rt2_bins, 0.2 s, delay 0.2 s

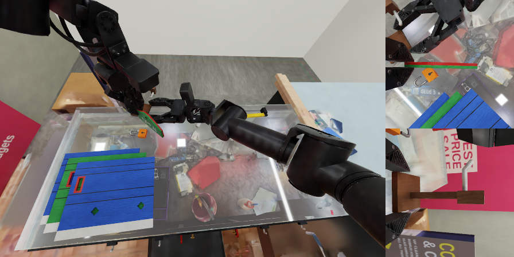R 530 153 188, 23 95 -20, 97 -23 0, 64. L 449 160 294, -1 -2 -100, -71 70 0, 8. Camera 164 26 656, 50 -10 -86, -8 -99 7

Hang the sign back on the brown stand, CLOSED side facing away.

0 128 128 128 128 128 128 131 130 132 127 128 129 158 255
